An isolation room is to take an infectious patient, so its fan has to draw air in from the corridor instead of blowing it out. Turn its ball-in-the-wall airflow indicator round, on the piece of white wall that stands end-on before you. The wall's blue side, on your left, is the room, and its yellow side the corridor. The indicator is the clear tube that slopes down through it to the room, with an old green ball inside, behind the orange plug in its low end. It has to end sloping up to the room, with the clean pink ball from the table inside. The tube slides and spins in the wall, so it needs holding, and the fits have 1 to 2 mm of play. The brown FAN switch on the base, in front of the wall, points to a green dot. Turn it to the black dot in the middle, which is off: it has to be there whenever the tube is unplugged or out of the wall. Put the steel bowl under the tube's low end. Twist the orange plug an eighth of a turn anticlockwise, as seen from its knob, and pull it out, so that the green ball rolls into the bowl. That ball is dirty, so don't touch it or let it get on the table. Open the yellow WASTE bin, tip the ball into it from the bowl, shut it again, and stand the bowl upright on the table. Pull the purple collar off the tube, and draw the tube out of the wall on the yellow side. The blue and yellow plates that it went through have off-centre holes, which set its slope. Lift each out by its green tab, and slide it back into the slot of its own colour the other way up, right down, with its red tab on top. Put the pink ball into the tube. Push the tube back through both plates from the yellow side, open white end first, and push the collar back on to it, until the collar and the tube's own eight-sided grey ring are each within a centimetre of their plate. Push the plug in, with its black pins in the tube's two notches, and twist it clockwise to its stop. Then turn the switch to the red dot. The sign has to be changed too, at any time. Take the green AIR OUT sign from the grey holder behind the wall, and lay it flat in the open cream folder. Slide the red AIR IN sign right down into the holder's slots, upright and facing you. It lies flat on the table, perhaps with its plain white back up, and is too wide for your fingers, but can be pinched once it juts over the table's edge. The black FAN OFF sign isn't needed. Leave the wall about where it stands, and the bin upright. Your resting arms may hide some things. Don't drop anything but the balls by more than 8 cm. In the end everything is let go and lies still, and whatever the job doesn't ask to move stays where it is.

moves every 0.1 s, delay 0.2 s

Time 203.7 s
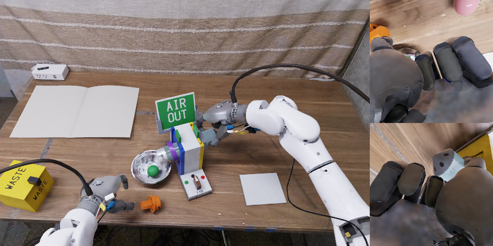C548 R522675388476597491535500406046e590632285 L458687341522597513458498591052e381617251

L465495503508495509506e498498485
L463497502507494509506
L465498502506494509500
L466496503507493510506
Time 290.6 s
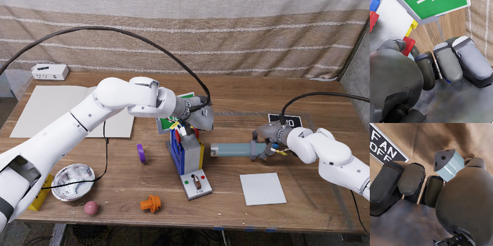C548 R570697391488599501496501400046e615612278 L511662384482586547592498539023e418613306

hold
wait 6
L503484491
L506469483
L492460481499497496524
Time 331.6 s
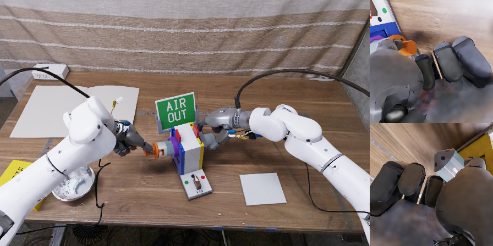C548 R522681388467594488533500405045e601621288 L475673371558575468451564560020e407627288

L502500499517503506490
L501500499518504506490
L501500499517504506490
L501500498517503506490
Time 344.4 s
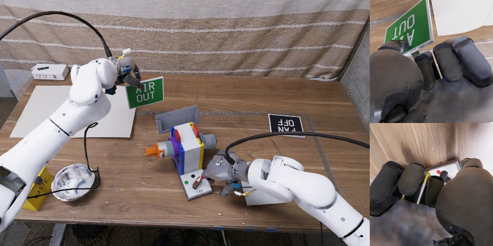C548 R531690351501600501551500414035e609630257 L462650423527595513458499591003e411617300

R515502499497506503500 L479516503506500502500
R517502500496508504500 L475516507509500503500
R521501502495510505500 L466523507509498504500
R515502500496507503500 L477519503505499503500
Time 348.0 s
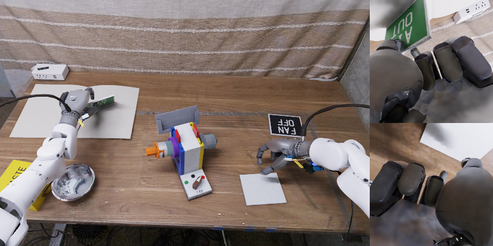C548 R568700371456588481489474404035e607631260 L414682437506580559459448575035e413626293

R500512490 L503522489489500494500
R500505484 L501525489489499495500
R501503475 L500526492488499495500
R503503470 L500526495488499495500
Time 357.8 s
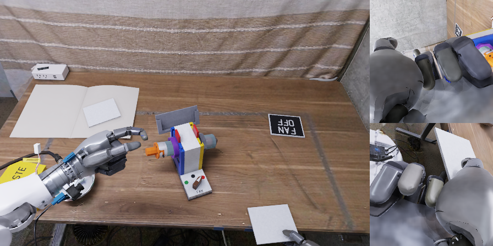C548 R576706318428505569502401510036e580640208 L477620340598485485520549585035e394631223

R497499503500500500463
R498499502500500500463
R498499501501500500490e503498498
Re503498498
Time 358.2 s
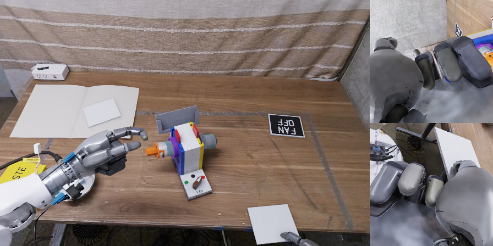C548 R575706320428505569502400509003e580640209 L477620340598485485520549585035e394631223

hold
hold
hold
hold
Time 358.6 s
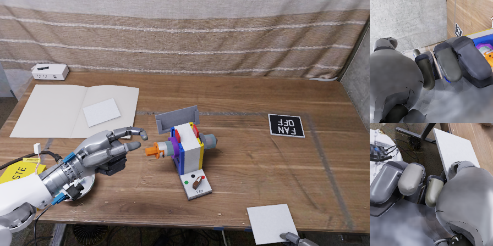C548 R575706319428505569502400509003e580640208 L477620340598485485520549585035e394631223

hold
hold
R500482501500500501500
R500465501
R498457505499501508500
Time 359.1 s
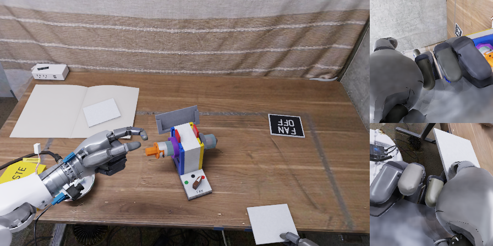C548 R574705319428505569503401510003e581640209 L477620340598485485520549585035e394631223

R496459508499501514500
R494464511499501518500e537486506
R499473508497500516500e540482506
R499480504496500515500
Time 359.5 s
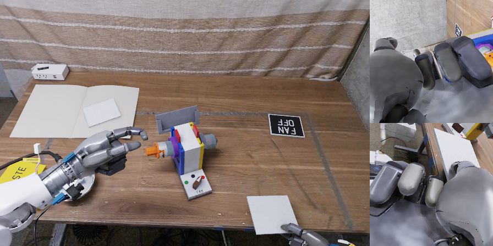C548 R570686322429490570525404511003e587638211 L477620340598485485520549585035e394631223

R494478506497501517500
R490477507498501518500
R488477508498501518500e515492506
R486476508498502518500e510495505
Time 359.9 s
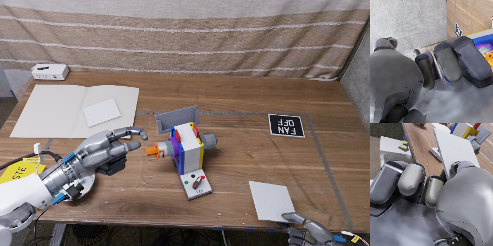C548 R567676325435475571548414514003e596634213 L477620340598485485520549585035e394631223

R485477508499502518500
R483478507499502518500
R481475510500503519500e502499500
R479474510500504519500e504495496
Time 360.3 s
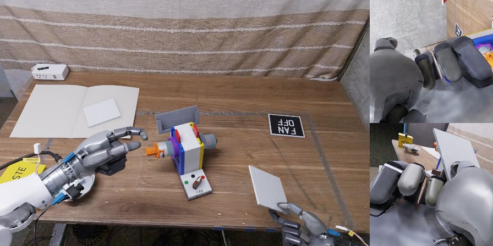C548 R561665329446460574570429513003e598633215 L477620340598485485520549585035e394631223

R477477507499503518500
R473478505500503518500
R473474508501505518500e495501493
R471472509502506519500e494501492
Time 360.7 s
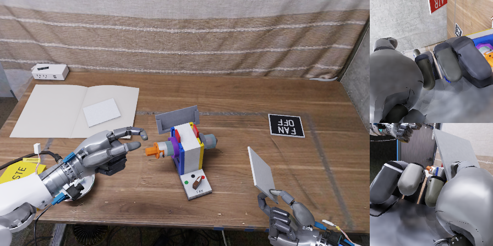C548 R554656332459449576584446509003e597634214 L477620340598485485520549585035e394631223

R468474507501505518500
R466475507501505518500
R467471509503506519500
R466470510503507519500
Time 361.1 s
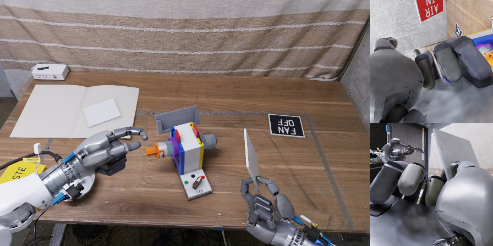C548 R543646336480441578595468500003e591636211 L477620340598485485520549585035e394631223

R465469512503508520500
R464469511504509519500
R463470511504509519500e451513499
R478479508502506513500e470507501
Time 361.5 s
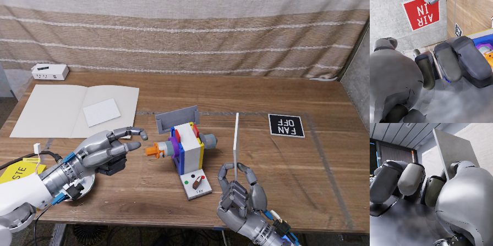C548 R528635340506436576599495488003e576642209 L477620340598485485520549585035e394631223

R491489503501502506500
R500496501
R501497501
R501497501
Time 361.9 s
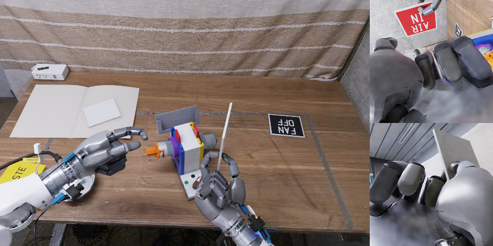C548 R524631341513436575599503485003e568644208 L477620340598485485520549585035e394631223

R501497501
R501498500
hold
hold
hold
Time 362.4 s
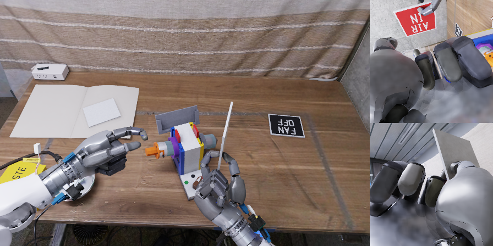C548 R524630341514435574599504485003e569645211 L477620340597484484522550584035e393631227

R498490498505496504500 L506493505495505498500
R495481496510492508500 L512486511490511496500
R493478496511490509500 L515481516490515496500
R492479496511489509500 L515480518490515496500
R492478496511489510500 L516480518490514495500
R491477497511490511500 L516480517490514495500
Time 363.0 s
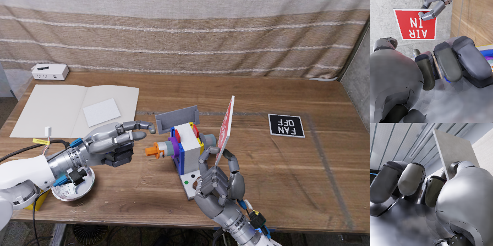C548 R522621339515426566598520500003e570648219 L483614345591473469541560569035e391630243

R490475497510490511500 L516481517489515495500
R490474497510490512500e511505534 L516481518489515495500
R489470496509490513500e512504533 L516481518489514495500
R484469495508489512500 L517480517489514495500
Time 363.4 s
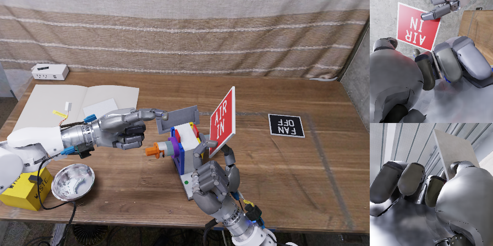C548 R520612337521422558593534513003e570650229 L488608350583462458556565551035e392628261

R484467495505491513500 L516481516490514495500
R487468497502494512500e499502516 L514484514492512496500
R488472497501495510500e504500513 L511487512493509497500
R490485496502496504500 L507493507496505499500
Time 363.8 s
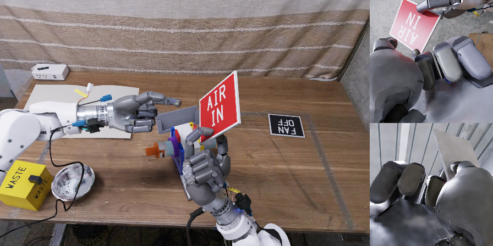C548 R516600336529422556583549525003e571652238 L494601356571450450568566530035e397625278

R492489497500497503500 L505494505497504499500
R494488499498498504500 L505495505496504498500
R493487498497499505500 L505495505496504498500
R494490498498499504500e502500499 L505496504497504499500
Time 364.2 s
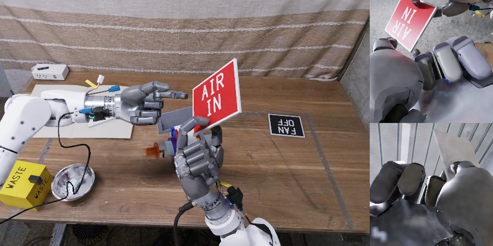C548 R513593335532424557578555529003e571652240 L496598358566445448572566522035e401622286

R495493498498499503500e505499501 L504497503498503499500
R495494498499499502500 L503497503498503499500
R495494498499499502500 L503498503498503499500
R496494499498499502500 L503497503498502500500
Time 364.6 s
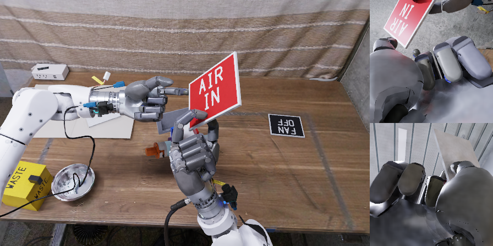C548 R511590335536428560575560528003e570652240 L498597360562442447574565515035e403620291

R496493499 L503497503498502500500
R497496499 L502498502
R498499499
hold
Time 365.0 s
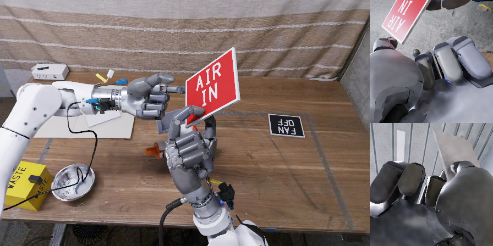C548 R511587335536430561574562527003e569652239 L499596361560441447575565513035e404619293

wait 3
L508493493500501499500
L516486486500503498500
L518481482500502497500
L516482484
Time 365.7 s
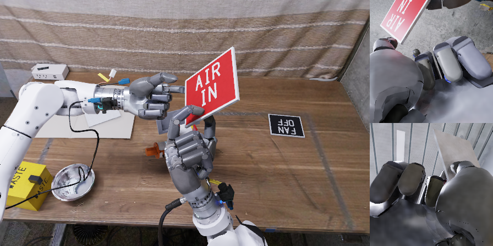C548 R510587334536430561574562527003e569652239 L503593357559440446576564511035e406620293

L508490490500500500466
L501496496500500500466
L499499500500500500493
hold
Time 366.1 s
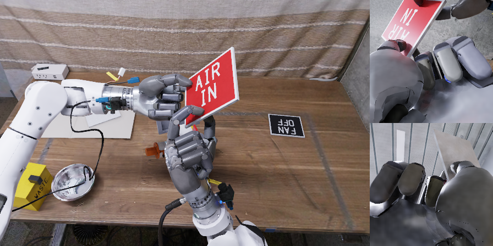C548 R510587334536430561574562527003e569652239 L506589354558439445576564510003e407622293

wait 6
R500500500500500501530
R500500500500500501530
R500500500500500501518
hold
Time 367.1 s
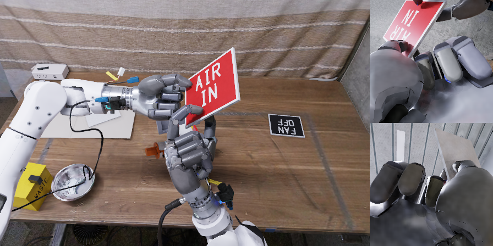C548 R510587334537430561573562527026e569652239 L506589354558439445576564510003e407622293

hold
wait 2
R495511491
R489521482
R490522485
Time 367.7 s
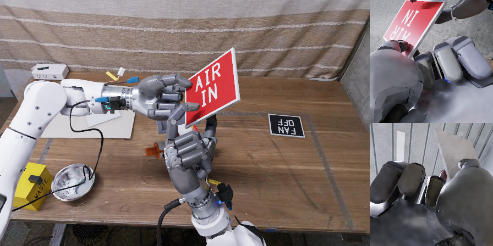C548 R510588333537429560573562528027e568652238 L506589354558439445576564510003e407622293

R509517489 L497505506503497503500
R526515490 L494510513506493506500
R534517488e533492489 L493512516508492507500
R522512492e528493495 L495506509505495504500
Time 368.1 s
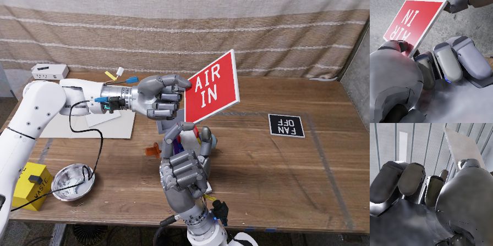C548 R514596327538430561572564527027e570651234 L505592357564446446572567518003e405621292

R507505496 L494510512506493506500e489495495
L492516518510490509500e487495493
L489521523512488511500
L491520521511488511500
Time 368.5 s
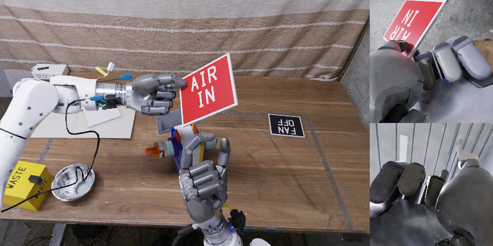C548 R517598325537430561573563527027e576650233 L502598364576459449561572534003e402620290

Re510498504 L490519521511488510500
Re511498505 L490519521512488510500
L490520522512488511500
L490519521511488511500
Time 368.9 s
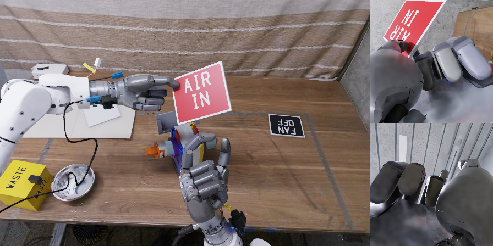C548 R517598325537430561573563527027e577650233 L498605372587477457545573552003e399619287

L490519521511488511500
L491519521511488510500
L491520521511488510500
Re507498504 L491520520511488511500
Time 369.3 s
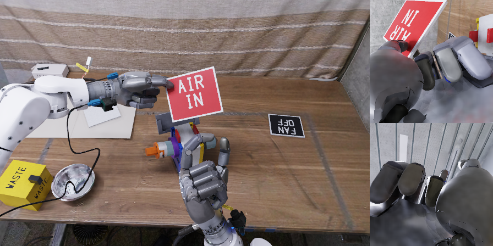C548 R517598325537430561573563527027e579649234 L494613382596498472522569569003e397620284

Re508498504 L492521520511488511500
L493521519511489511500
L493522519511489510500
L493522519511489510500
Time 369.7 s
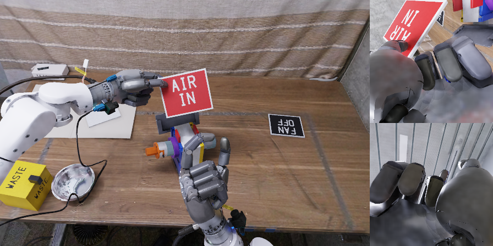C548 R517598325537430561573563527027e580649235 L488622393598519493495556583003e396622281

L495521517509490510500
L498518514508492508500
L499514511507493506500
L501509505503496503500
